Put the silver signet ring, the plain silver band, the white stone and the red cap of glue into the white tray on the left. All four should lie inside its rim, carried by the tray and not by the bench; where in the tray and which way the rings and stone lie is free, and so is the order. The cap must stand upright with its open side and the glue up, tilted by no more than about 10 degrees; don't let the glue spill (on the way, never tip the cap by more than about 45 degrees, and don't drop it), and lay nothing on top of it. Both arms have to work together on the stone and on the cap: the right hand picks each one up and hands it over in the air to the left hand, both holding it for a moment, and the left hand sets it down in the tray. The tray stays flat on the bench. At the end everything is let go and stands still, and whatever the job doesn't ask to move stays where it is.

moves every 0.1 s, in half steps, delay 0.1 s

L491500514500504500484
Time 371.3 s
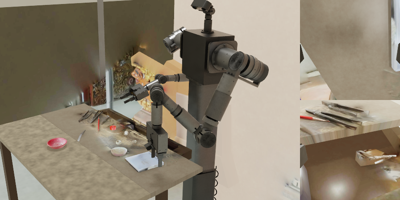C521 R451703788413537467465500594080e589677852 L505702585501600499467501595080e561679599

R499504502 L481500527500510500484
R499504502 L463500559500522500495
L445500584502530501500
L436498598502534501500
L434496603499536502500e456476520
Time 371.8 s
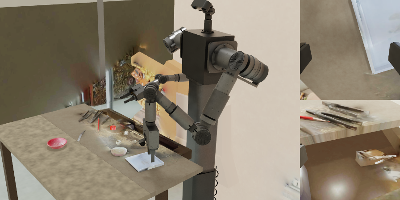C521 R451703788413537467465500594080e589677852 L497703598502600500484501599066e556677603

L433496607501538503500e455472517
L435498602500538500500
L434496603500538500500
L433494607499538502500
L433496605499536502500e445450529
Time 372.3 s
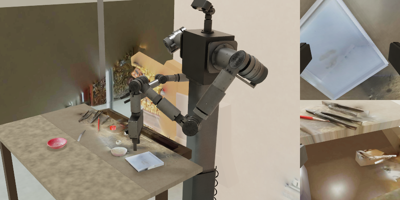C521 R451703788413537467465500594080e589677852 L480704625502600500519500598066e543670611

L435498606500536500500e443442526
L435502600497536501500
L434508603497536501500
L440516599500534500500
L444518592500532500500e454430545
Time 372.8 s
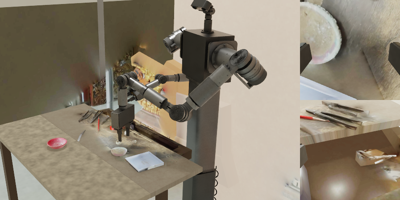C521 R451703788413537467465500594080e589677852 L462706653501600500551500586066e530656622

L461510565499522502500e464440527
L473502533497512503500
L487502519498506499500
L497498508
L497496501
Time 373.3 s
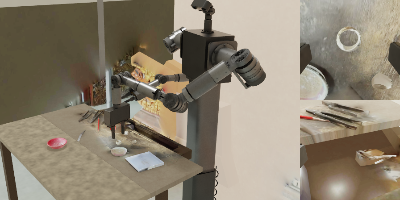C521 R451703788413537467465500594080e589677852 L455709665502600499563499578066e524646629

hold
hold
hold
L500510500499500502485
L501522498499500502485
L503538497500500500494
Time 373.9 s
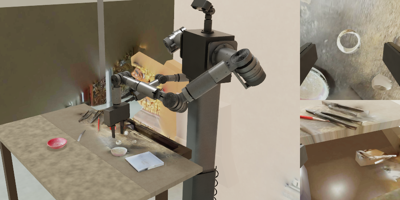C521 R451703788413537467465500594080e589677852 L454710665501600499563500577055e523646629

L503550497
L503540499e503506492
L503528499e501502492
L500512494500500500460
L501504498500500500460
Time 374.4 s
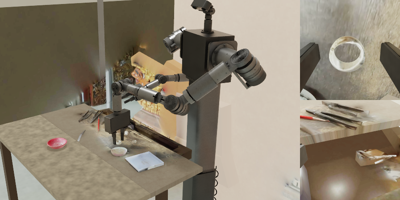C521 R451703788413537467465500594080e589677852 L455719665501600500563500577041e525649628

L500502500500500500470
L499500502500500500474
L500500500500500500474
L500498500500500500474
L500486500
L500472500
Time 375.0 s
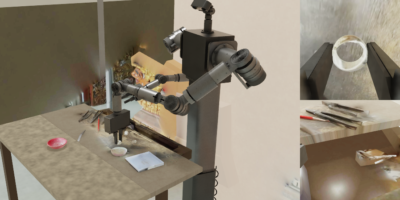C521 R451703788413537467465500594080e589677852 L455719665501600499563500577027e525649628

L505448493
L508426484
L523442451499510502490
L537464422499520502490
L548482400500520500490
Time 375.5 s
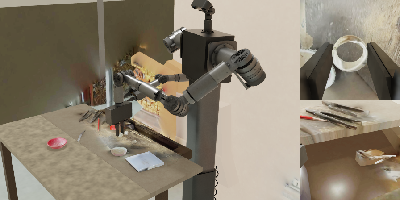C521 R451703788413537467465500594080e589677852 L459705658500600499568501573027e526648620

L555494392500520500490
L557506391500518500490
L557512391500518500490
L554522401498518499490
L548530411498516499490e557530438
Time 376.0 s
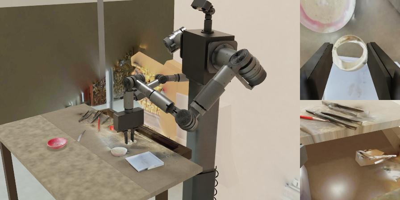C521 R451703788413537467465500594080e589677852 L473704632500600500581500558027e537655596

L534524438498510499490e544526463
L522518463
L511508483
L505502493
hold
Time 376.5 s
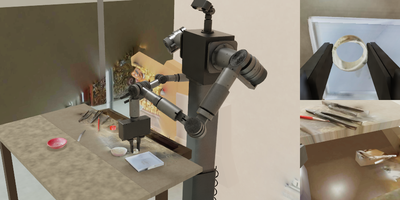C521 R451703788413537467465500594080e589677852 L480709621500600499585500553027e545660587

hold
L499510497
L500520496
L502532494
L501542496
L503536499
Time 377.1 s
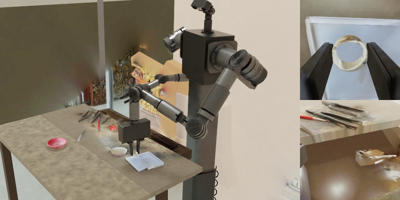C521 R451703788413537467465500594080e589677852 L479713620500600499585500553027e547661587

L503526499
L503512499500502500514
L502502501500502500511
L500500500500500500505
hold
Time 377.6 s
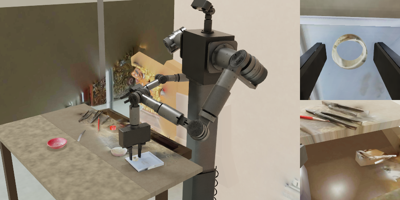C521 R451703788413537467465500594080e589677852 L480718620500600499585500552040e548663587

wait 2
L500484500
L500468500
L496450522500500500514
L493434547500502500514
L488444585
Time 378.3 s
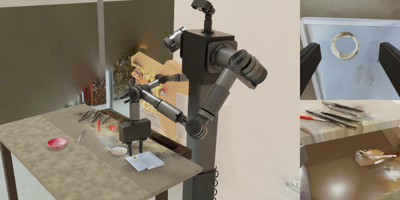C521 R451703788413537467465500594080e589677852 L480711622501600499585500552051e545661590

L486462612501504503500
L487484627502508501500
L487498632502508501500e466508605
L490514620e478516601
L493530611503504499500
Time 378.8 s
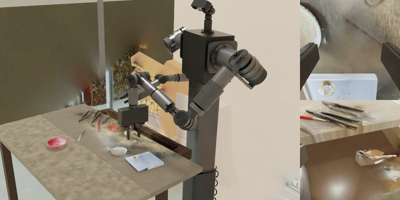C521 R451703788413537467465500594080e589677852 L476704651500600499587501549053e535659608

L497526576
L499516549500504500500
L498508523
L502502507
hold
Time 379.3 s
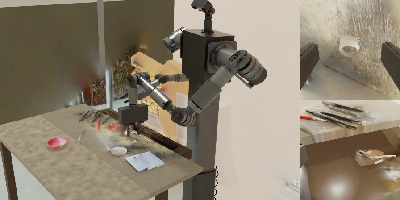C521 R451703788413537467465500594080e589677852 L475709666500600499589500547053e533661619

hold
L502510494500504500494
L505520487500510500494
L506534485500510500500
L507546488500506500500
L505540493e518524509
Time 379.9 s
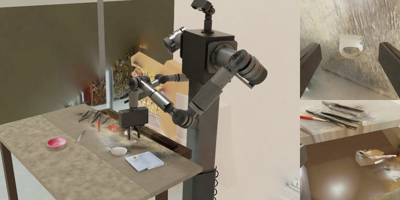C521 R451703788413537467465500594080e589677852 L476714664500600500591500541049e535663617

L503528497e515522518
L505514504501500498460
L503504503501500498460
L499500502500500500473
L500500500500500500478
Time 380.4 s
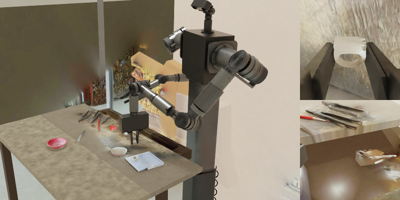C521 R451703788413537467465500594080e589677852 L477719663500600499591500541024e538666619

L500500500500500500478
L500500500500500500478
R502498490500490500478 L500484500
R501496479501480498478 L500470500
R505494459505460498493 L503446492
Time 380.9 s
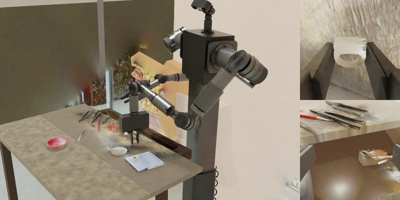C521 R451703786415537463460501592064e583675858 L477718663501600499591500540024e537666618

R507490441505442498500 L504422482
R505490440509434499500 L516438446499494502490
R503492439510430502500 L528462412499490502490
R500492436513432500500 L537484390500488500490
R491492439517438500500 L541500383500488500490
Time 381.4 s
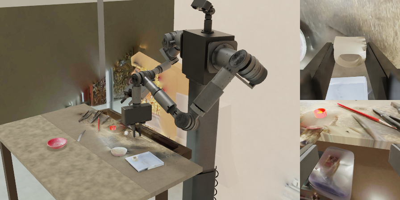C521 R457702767449541425418503557060e537659891 L481703650500600499590500544024e538664610

R485486407524448498500 L540518393500490500490
R493484376530458494500e365578392 L535532404500490500490
R500474357534466495500 L527528433498492499490
R505476355537468497500 L518520458
R506476351544470497500 L509510482
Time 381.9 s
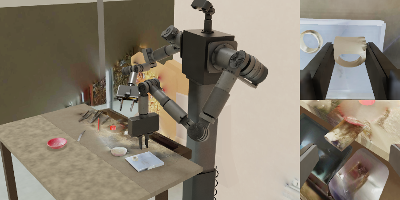C521 R459704742486568428402501520060e496663871 L490708627500600499586500551024e550669594

R511482350550472497500 L504504495
R514486354553474501500e385478223
R515496363557478502500e435462216
R523504368556480499500
R523510381557480502500
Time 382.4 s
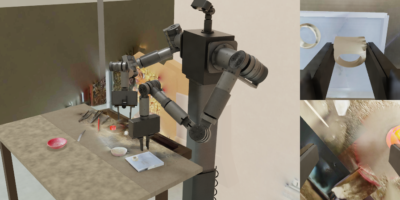C521 R461707711499596472400500500060e466662809 L491709626501600499586500551024e551670593

R516506416542486503500e534454316
R515500444525492503500e547482379
R518504468509496499500
R509498486
hold
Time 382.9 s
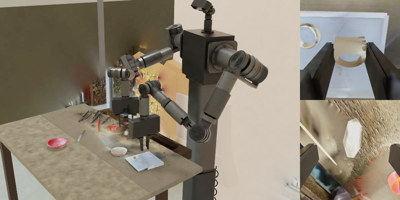C521 R464709695499600500400499491060e470652772 L491709626501600499586500551024e552670593

hold
L497510501
L497520503
L499532504
L499542504
L501536503
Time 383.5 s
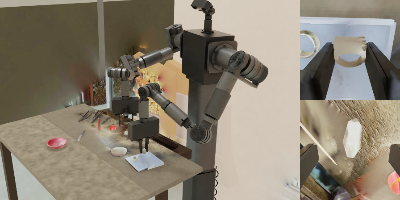C521 R464709695499600500400499491060e470652772 L490713627500600499586501552024e553671593

L503526499
L503514499501498498514
L503504499501498498512
L500500500500500500505
hold
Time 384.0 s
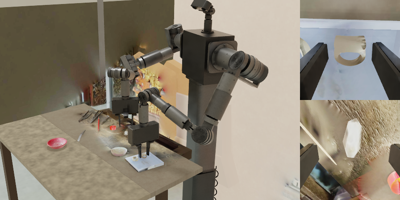C521 R464709695499600500400499491060e470652772 L490718626501600499585500552037e554672593

hold
hold
R501514503500502500485 L500488500
R501526503500502500485 L500476500
R501540503501502498495 L498456499
R503550503e538548495 L497440501
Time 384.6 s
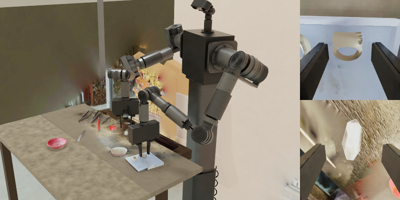C521 R464712695499600499400499491047e471654773 L491715626501600499585499552036e554672593

R503540503e543548493 L495450502
R513530499 L496466500
R506514500 L497484501
L497496501
hold
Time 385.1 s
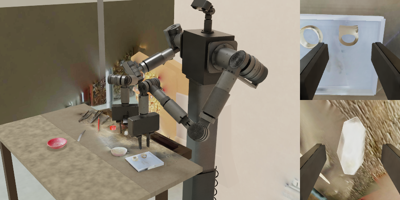C521 R463719696500600500400500492047e477661772 L490706627501600499585500552036e550669594

hold
R500502500
R500504500
R500504500
Re518514492
R500504500e522516491
R508506496
R503504499
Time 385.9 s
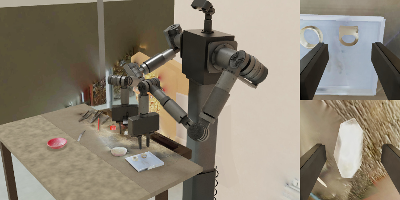C521 R463720696499600500400499492047e479663772 L490706627501600499585500552036e550669594

hold
hold
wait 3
R500498500500500500468
R500498500500500500468
R500500500500500500487
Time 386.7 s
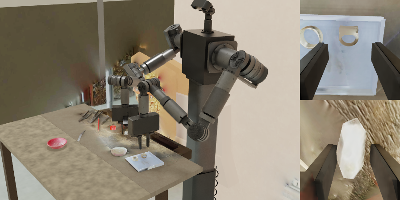C521 R463720696500600500400500492025e479663772 L490706627501600499585500552036e550669594

R500500500500500500492
R500498500500500500492
R500500500500500500492
R500484500 L493494514509502505537
R500466500 L485488529517502511537
R494438498 L473476556534506519518
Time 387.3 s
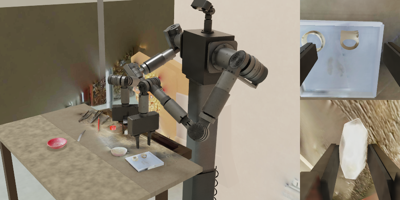C521 R464719696500600500400500492023e479662771 L489705629498600503586500552065e551670594

R491412497500502500490 L459466581548508526500
R489436494499530502490e512488474 L455470592553508528500
R492470493499556502490e529510474 L453476598557508530500
R503486491497562497490 L455490598560508529500
R496488492498562499490 L458500597560508527500
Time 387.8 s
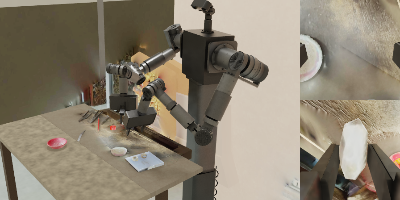C521 R461704695499600500402499521023e480658766 L476697652475583550590501544073e559678599

R493488495500562500490 L458506597559506524500
R493488495500562500490 L454506600562508523500
R494490493498560499490e523504479 L458506595561508520500
R493492495498560499490e525502479 L460506590557506519500
R498492493499558497490 L472506564540504513500
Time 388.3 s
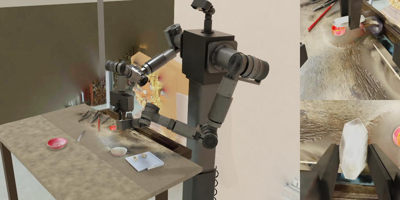C521 R457701695498600500433499574023e484659762 L464696679465535587593502536073e568688613

R494492493501554498490 L481504540524502505500
R496494494500538500490 L490500520512502502500e491494495
R499496497500522500490 L498500506e498496478
R500498500500510500490 L501504496
hold
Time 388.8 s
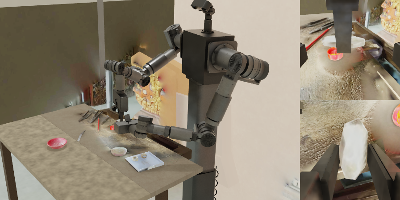C521 R456700694499600501465499594023e487658759 L460697687466518592594500535073e566688619

hold
hold
L491506512
L481508523
L479506533
L477506538e478488502
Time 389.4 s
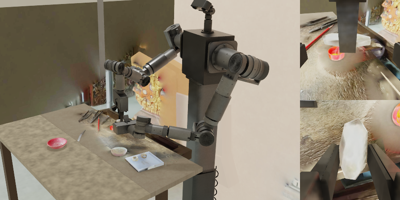C521 R456700694499600501466499594023e487658759 L458698690466518592594500535074e564687619

L482502536e482490496
L491502529
L495500513500500500471
L499498504500500500471
L500502500500500500489e500498483
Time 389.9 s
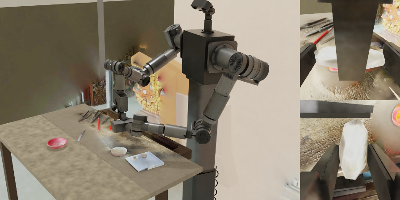C521 R456700694499600501466499594023e487658759 L455699697466518592594500534054e561685620

L500500500500500500492e500498483
L501502498497500501492
L500500500500500500492
hold
hold
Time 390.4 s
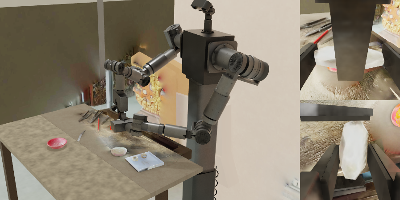C521 R456700694498600501466499594023e487658759 L455699697466518592594500534053e560685619

hold
hold
R501500498500500500514
R501500498500500500512
R500498500
Le499496480
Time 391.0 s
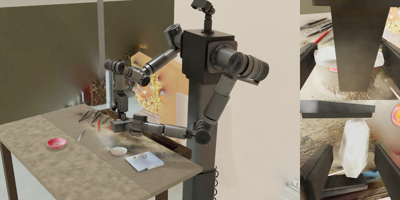C521 R456700694499600501466499594035e487658759 L455699697466518592594500535053e560685619

R500488500 Le498496476
R500476500 L501504498
R488478510498502499527 L506500485
R475484523498504499527 L512500473500498500490
R455520545500506500508 L525506439496494499490
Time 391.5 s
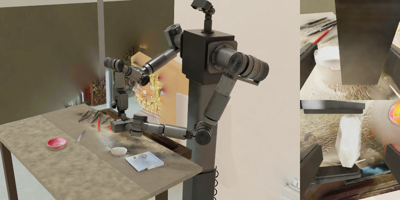C521 R456696695500600500466500594057e486657760 L455699695466518592594501535053e562685615

R442554559500508500500 L539508412496492499490
R443562562502510501500 L548512394496492499490
R449558558502510501500 L551514387496492499490
R466540541501506498500 L549512384494492498490
R479526527 L551512387495492496490
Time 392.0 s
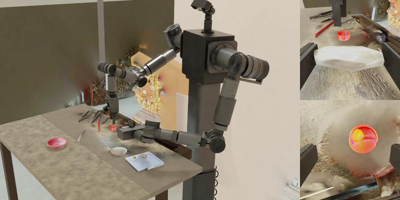C521 R442708708499600500472499596061e482663770 L465700670460521589591501541053e576688602

R490512511 L551508387497492497490
R499502504 L549508386497492497490e561496456
R499500502 L549508386494490498490e559494462
Re509504493 L547506390496490499490
Re509504493 L547510390497492497490
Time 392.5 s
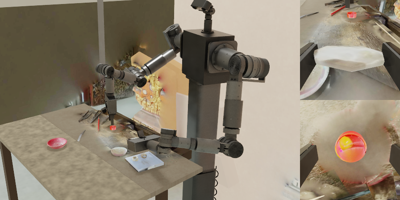C521 R440710711499600501473499596061e481664772 L479701639453526585588501548053e592688590

R503500497 L545512391497492497490
L533524423496494499490
L519538454e514498497
L507538481e499504508
L496532499
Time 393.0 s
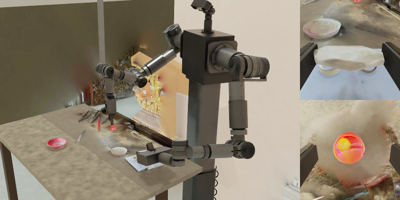C521 R440710711500600500473499596061e482664771 L488708618450529581585502552053e601685583

L496514505
L497500503
L497496503
L497496503
L497496503
L497496503
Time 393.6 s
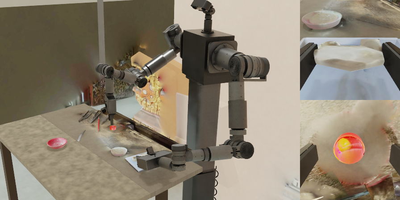C521 R440710711499600500473499596061e482664771 L488712618449529581585501552053e601686585

hold
hold
hold
hold
L497508503
L495516507
